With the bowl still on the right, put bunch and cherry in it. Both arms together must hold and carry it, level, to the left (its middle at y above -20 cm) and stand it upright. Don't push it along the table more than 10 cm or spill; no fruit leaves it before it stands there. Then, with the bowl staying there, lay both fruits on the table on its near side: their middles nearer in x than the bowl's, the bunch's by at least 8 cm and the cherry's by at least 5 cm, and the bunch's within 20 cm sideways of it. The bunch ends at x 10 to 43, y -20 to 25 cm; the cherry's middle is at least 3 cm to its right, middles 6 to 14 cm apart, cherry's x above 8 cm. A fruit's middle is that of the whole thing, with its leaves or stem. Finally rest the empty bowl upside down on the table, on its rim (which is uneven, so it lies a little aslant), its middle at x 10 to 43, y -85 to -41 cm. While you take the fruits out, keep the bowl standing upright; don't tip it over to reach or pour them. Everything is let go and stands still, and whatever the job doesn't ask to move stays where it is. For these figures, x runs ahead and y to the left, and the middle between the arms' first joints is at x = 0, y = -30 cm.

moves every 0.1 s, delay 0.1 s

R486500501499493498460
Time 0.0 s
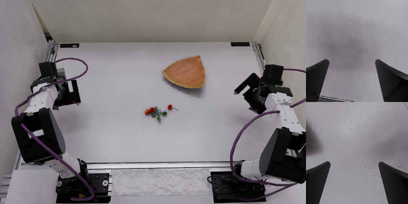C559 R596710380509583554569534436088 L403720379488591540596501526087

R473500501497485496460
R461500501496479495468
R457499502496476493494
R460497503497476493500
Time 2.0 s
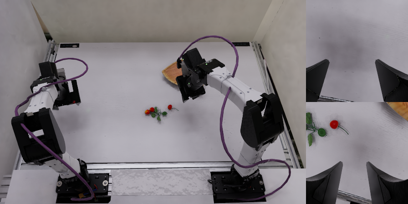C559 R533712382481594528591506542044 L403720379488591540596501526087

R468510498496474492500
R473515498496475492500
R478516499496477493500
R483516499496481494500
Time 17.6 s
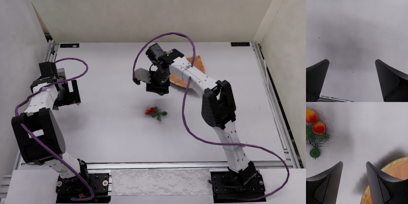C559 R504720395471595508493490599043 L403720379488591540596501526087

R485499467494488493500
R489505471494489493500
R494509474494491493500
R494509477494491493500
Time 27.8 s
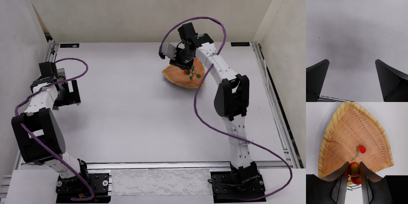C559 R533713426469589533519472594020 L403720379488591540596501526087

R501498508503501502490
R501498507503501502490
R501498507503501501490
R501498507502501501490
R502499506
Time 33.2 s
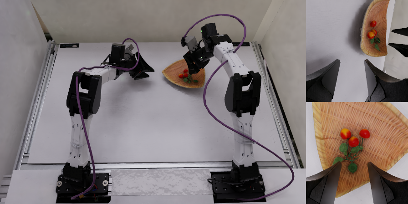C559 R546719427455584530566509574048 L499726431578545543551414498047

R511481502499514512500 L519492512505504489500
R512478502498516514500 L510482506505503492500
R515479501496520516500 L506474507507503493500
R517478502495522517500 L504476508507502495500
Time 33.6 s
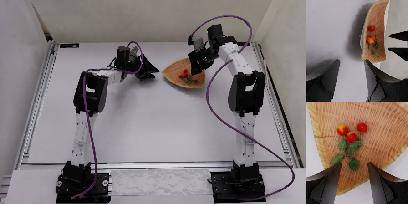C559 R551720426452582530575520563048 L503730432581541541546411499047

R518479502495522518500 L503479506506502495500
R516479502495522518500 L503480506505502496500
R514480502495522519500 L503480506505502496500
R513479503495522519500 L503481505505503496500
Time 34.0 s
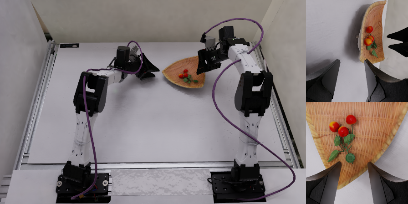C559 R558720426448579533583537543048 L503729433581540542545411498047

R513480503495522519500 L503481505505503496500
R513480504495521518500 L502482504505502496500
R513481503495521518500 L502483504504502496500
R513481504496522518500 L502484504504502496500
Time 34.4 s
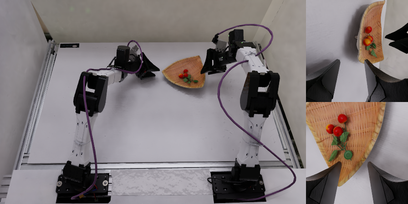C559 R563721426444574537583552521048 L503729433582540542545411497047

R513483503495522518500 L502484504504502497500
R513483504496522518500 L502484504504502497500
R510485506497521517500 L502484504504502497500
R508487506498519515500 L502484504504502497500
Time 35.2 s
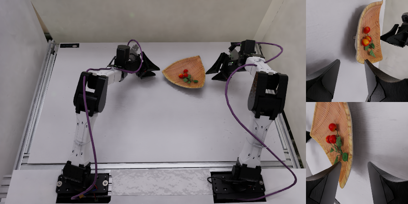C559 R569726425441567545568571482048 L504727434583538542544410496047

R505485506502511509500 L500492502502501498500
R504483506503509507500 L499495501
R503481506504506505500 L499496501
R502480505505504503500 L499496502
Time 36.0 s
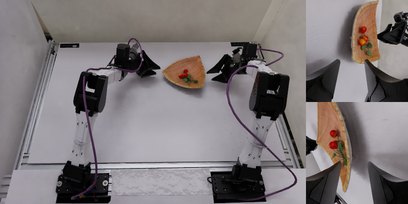C559 R570727426442565549561575473048 L504726434583537541543410494047

R501482502505501501500 L498496502
R502482502505501501500 L498496502
R502482502505501501500 L499496502
R502482502505501501500 L498496502
R502482502505501501500 L498497502
R502482502505501501500 L498496502
R501483502505501501500 L499497502
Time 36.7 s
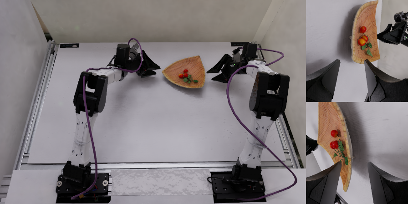C559 R570725426441564549560575473048 L505725434584537541543410494047

R501488502504501501500 L498497502
R500495501 L498497502
L498497502
R500504499 L498497502
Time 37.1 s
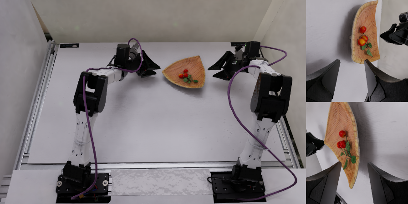C559 R571721427441562552559577476048 L505725434584537541542410494047

R500504499 L498497502
R500504499 L498497502
R500504499 L498497501
R500503499 L499498501
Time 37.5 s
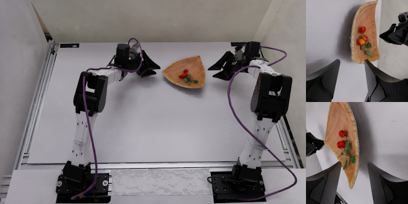C559 R570721426441562552559577476048 L504725434584536541542410494047

R500503499 L499498501
R500503499
R500503499
R500503499
R493509501499498500500 L508502498
R485515503499497500500 L517506497501501500500
R480519504500496500500 L524509497
R477524505499497500500 L528514497
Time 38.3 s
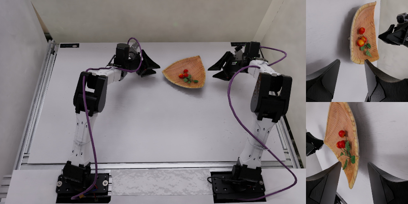C559 R570721427441561553560577477048 L505724434584535542541409492047

R474530505498497500500 L530519497
R474535503496498500500 L528525498
R477539503495500499500 L525526500497498502500
R479539503495501499500 L523525503498498502500
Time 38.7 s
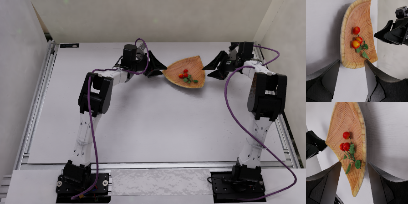C559 R563724428439559552559578481048 L515726432586534539540409490047

R486533503496501498481 L515520504498497502483
R492529503497501498481 L509517503498497502483
R496525502497501498487 L504515501498497502488
R496522501497501499500 L505512499
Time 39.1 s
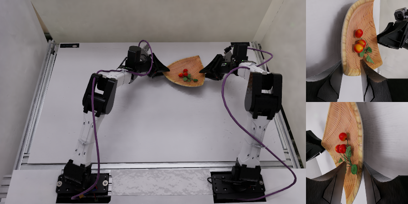C559 R560727429439560552560578480030 L517728434585534540541409491031

R496521500496501499500 L505511499
R496522499496500499500 L505511499
R496522499496500499488 L504511498499499502488
R497521499496500498488 L504510498499499502488
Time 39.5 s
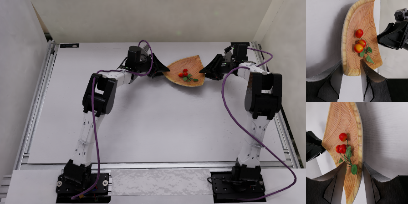C559 R560727429439560553559578480027 L517728434585534541541409492028

R496521499496500499473 L504510498499500501473
R495520498496500499481 L505510497499500501480
R495520498496499499490 L506510496499501501489
R494520498496499500492 L506510495499501501492
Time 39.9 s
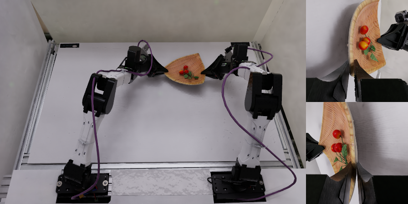C559 R561727430441560553560577479009 L517729434584535541541409492010

R494520498496499500492 L506509496499501501492
R494520498496499500492 L506510496499501501492
R494510498496498499492 L506500495
R494500498497498499492 L506490496
R494486498497499499492 L506477496
R495473499497499499492 L506464496
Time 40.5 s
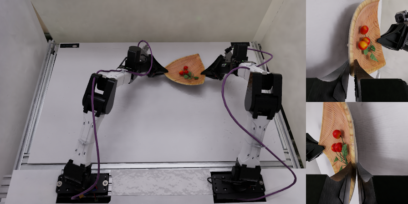C559 R561727429441561552560577477009 L517729434584536541542409494010

R494474499 L506464497
R494477500 L506467497
R494481499 L506472497504501500492
R494485500 L506475498504501500492
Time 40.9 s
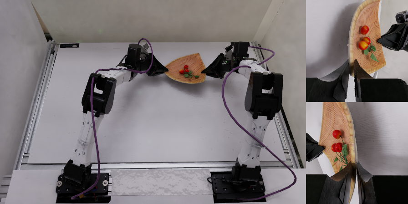C559 R561725429441563551560576475009 L517726434584538540542410497009

R494485500 L506475498504501500492
R494485500 L506475498504501499492
R494485501 L506475499505501499492
R494484501 L506474499505501499492
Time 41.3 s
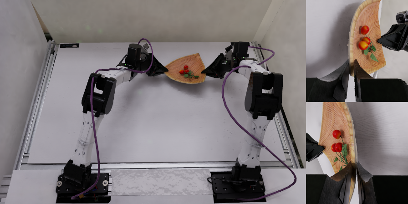C559 R561725429441563550560576475009 L517727434583538539543410498009

R494484501 L506474499505501499492
R494484501 L506475499505501499492
R494485501 L506475499505501499492
R494484501 L506474499505501499492
R494485501 L506474499505501499492
R494485501 L506475499505501499492
R494486501 L506475499505501499492
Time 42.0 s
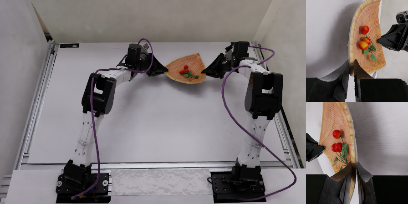C559 R561725429441563550560576474009 L517727434584538539543410498009

R494486501502498500492 L506474499506501499492
R495487501502498500492 L506475499506501500492
R495488501503498501492 L506475499506501500492
R494488501502498501492 L506475499506501500492
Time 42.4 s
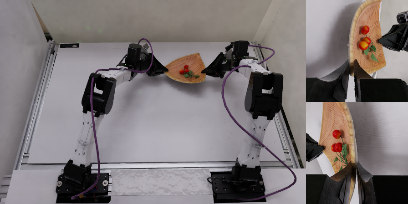C559 R561724429442564550561575475009 L517726434584538539542409498009

R495489501502498501492 L506475499506501500492
R495489501502498501492 L506476499506501500492
R495489501502498501492 L505477499506501500492
R495492500 L504480500505501499492
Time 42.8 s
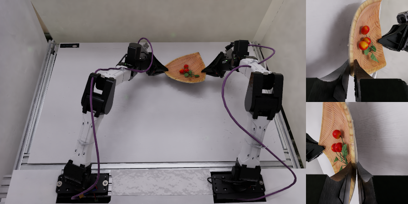C559 R561722429441563550560576476009 L516724434583538540543410497009

R495495499 L505484499504501499492
R495497499 L505487499504501499492
R496498499 L505487499504501499492
R496498499 L505487499504501499492
R482497495500498501492 L491487494504500499492
R468496492500496501492 L477486488504499499492
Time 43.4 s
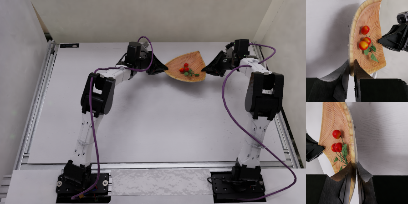C559 R561721429441563551560576476009 L516723434583538541543410497009

R465496491500496500492 L474487487504499499492
R459499490500496500492 L469490485504499499492
R458503489501496500492 L469494484504500498492
R455508485499496500492 L464500481503499498492
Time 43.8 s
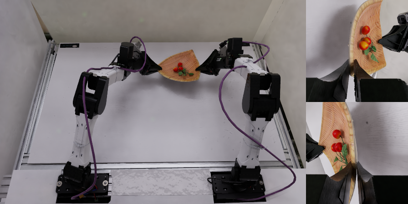C559 R550718428439562549561577480009 L506720430580539545544410499009

R451509484498496500492 L462500479503500498492
R450507486499496500492 L461498480504499497493
R450505486500495500492 L461496480505500497493
R464505489500497500492 L475495485506501497493
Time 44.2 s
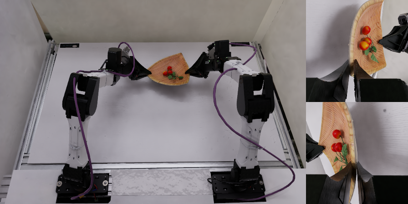C559 R536720424437562546562576482009 L492722425578540548544410502009

R464505489500497500492 L476495485505501498493
R463507487499497500492 L473497484505501498493
R456508484498496500492 L465499480504500498493
R463508487498497500492 L474498483504501498493
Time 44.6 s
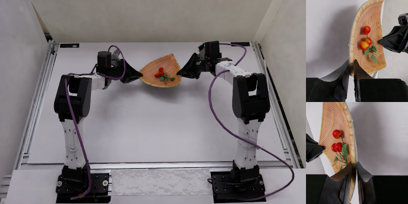C559 R526719422435562544563576485009 L482722421576539552544410503009

R462508487498497500492 L474498483504501498493
R462509487498496500492 L473499483504501498493
R456510485498496500492 L465500480504500498493
R462510487498497500492 L473500483504501498493
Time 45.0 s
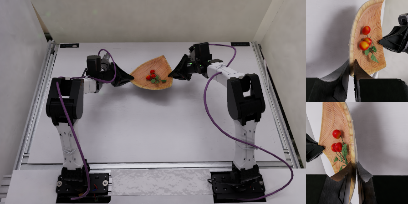C559 R516719419434562543564576488009 L471722417575539554544410504009

R460510489498496500492 L472499484504501498493
R459511489498496500492 L471500484504500498493
R453513487497495501492 L464502481503499498493
R461517488496496501492 L472505482
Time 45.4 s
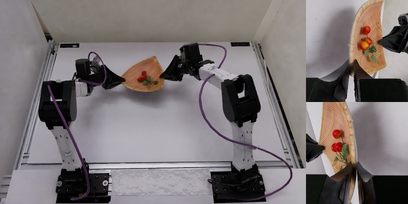C559 R505717417433561543564576492009 L461720413573537557543410503009

R460520487495496501492 L472508481501500499493
R459522486494495501492 L471510480
R455523484493495501492 L467511478499500499493
R451528483494495500492 L463516476500500499493
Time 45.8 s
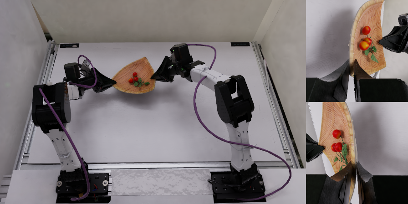C559 R495717415432560541564576495009 L450720410571536561543410503009

R452534481493495500492 L465522475499500498493
R463534483493496500492 L476522479
R473541486493497500492 L485528483
R482547487493499500492 L493534487499504498493
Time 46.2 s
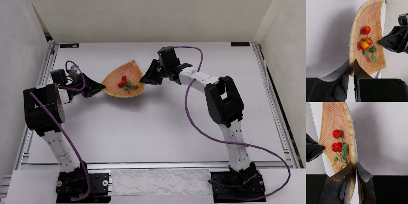C559 R484720413430560539564577498009 L439723406569536563543410504009

R487552488493499499492 L499539489499504498493
R491555488492499499492 L502544489498504497493
R493545488492499499518 L505533488498504497519
R495532488493499499518 L506520489499504497519
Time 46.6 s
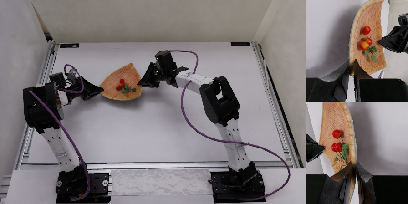C559 R482728412430560538564577497009 L438730406568537563544410505010

R494520489494499499536 L507508489499504497537
R496513493496500499521 L507505487497504497521
R508503496496501498514 L495499482495503496514
R520494498497501498500 L482493479495503497500
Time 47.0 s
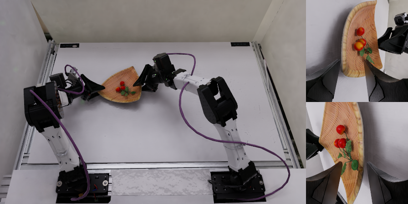C559 R480728409429561534564577496045 L438728406570534563544410499046

R523492500498501498500 L478494479494502496500
R528482501 L470493479494501496500
R534476505 L470494477493502496500
R532482504 L478498477492503495500
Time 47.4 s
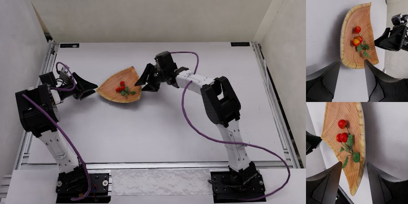C559 R484722409428561533563577494045 L428722404568534565546411498046

R534482500500502496500 L489496480494507498500
R534482495499502494500 L501495481495511500500
R537480490499501492500 L508493483497515502500
R542481488500502491500 L511494483498516503500
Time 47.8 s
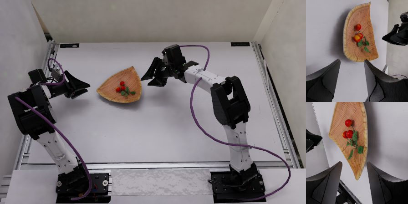C559 R492713408430562535564576494045 L423717403570537561550414494046

R548485486500502491500 L515497482498516503500
R551492484499503490500 L517501481496516503500
R552500483499503489500 L522506482496516503500
R552506482499503489500 L524510484496515504500
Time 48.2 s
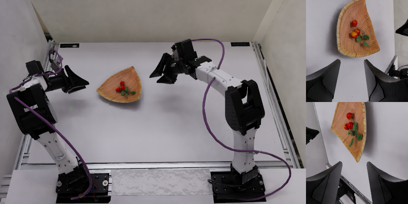C559 R503703404433564537567574494045 L424711403574540554557420480046

R553509480499503489500 L526517485495514504500
R553510481499503489500 L525521486494514505500
R553509482500503489500 L522520488495513506500
R553509482500503489500 L520521490496513507500
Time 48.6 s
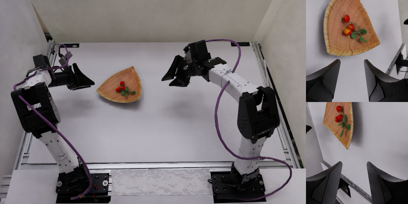C559 R517701397437568538572570493045 L432709402578543545560427467046

R539512487500502491500 L514524489493509504500
R539512486499502491500 L513525488492509505500
R541513486499502490500 L514525489492509505500
R549514481498503489500 L517526490493511507500
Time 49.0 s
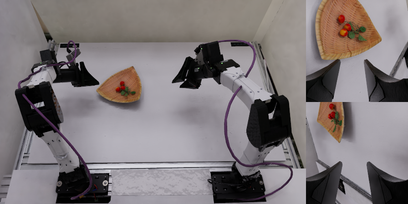C559 R527699393441570540575566494045 L436708402578547540562434457046

R554511481499503489500 L520527490493512507500
R555510481499503489500 L521528489493513508500
R554511481499502489500 L519529489493512508500
R539515486497501491500 L511530488491508505500
